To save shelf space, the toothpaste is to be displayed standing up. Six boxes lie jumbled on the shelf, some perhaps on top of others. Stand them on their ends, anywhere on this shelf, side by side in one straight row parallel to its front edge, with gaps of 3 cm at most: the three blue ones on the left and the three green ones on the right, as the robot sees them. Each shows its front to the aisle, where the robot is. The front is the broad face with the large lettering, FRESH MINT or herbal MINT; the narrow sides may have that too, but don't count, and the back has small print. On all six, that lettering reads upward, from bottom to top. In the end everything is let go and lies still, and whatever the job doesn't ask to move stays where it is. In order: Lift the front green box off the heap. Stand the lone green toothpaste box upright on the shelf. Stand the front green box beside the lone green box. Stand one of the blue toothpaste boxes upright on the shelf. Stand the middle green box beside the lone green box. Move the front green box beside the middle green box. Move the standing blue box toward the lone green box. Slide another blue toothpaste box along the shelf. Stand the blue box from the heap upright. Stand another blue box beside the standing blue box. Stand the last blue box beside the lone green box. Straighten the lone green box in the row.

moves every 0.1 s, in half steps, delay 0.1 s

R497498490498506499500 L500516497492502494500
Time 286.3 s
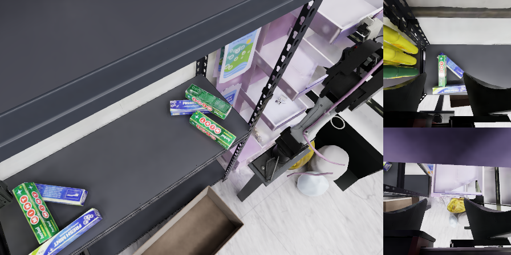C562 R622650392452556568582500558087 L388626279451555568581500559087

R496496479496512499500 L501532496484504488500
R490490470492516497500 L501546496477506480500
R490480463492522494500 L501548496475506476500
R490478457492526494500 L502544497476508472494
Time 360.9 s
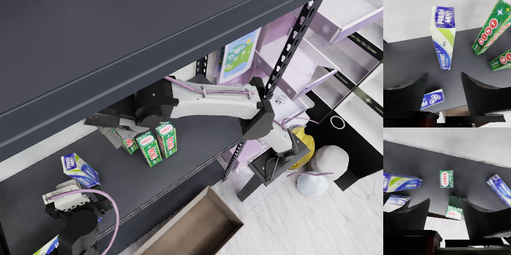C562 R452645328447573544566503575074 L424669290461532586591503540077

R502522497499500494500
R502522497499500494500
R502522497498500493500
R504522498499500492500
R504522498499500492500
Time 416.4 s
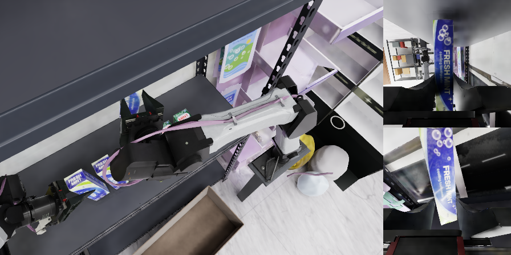C562 R467612334451517586415468458048 L426673294560565547443494582034

R549496542496510502490 L502504497
R552500541495510506490 L502504497
R559510542496510502490 L501504498
R570516550498510496490
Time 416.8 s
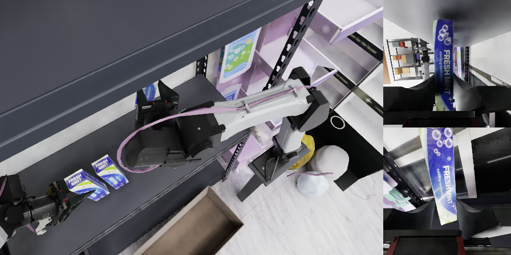C562 R476612342457519588412471463048 L426673293561565546443494582034

R551510538497508500490
R552514534496508499490
R556524535495508496490
R566534539496510495490
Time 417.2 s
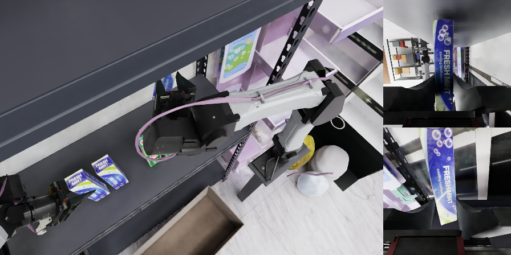C562 R487613348462520590409473468048 L426673293561565546443495582034

R549526532494508498490
R550532527494508498490
R554542528492508497490
R564554531492508494490
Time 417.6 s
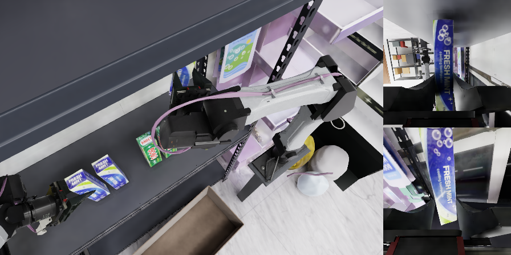C562 R497617354467521592407477472048 L426673293561565546443495582034

R548542523492506497490
R544546518491506496490
R545558516492508494490
R554572518492508491490
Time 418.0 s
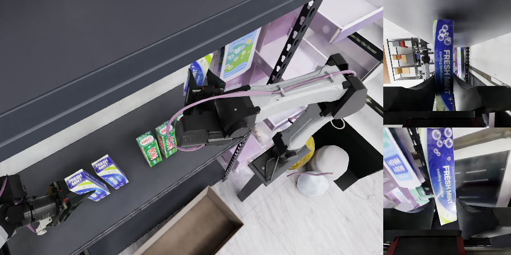C562 R506623358472524593405479477048 L426673293561565546443495582034

R541558516491506496490
R539560512491506496490
R542568511492508494490
R544582511492510491490
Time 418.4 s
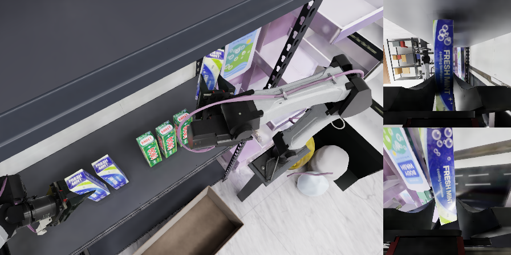C562 R514632360476528593404482480048 L426673293561565546443495582034

R534568508492508494490
R531568508491508496490
R533576510492508494490
R536588509492510491490
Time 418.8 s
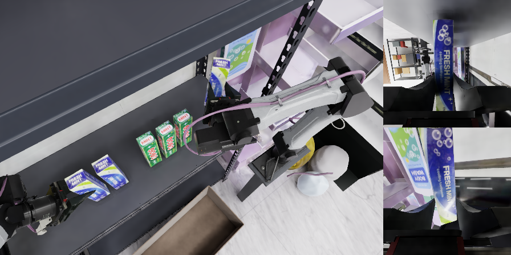C562 R520642362481531593402486484048 L426673293561565546443495582034

R524568505493508492490
R519570504494508495490
R518584503495506494490
R515576504497506490490
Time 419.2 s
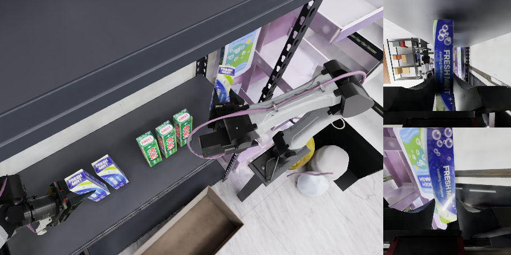C562 R524652363483533593402485488048 L426673293561565546443495582034

R510572503497504488490
R506570502498504493490
R506570502498502489490
R506566502500502487490
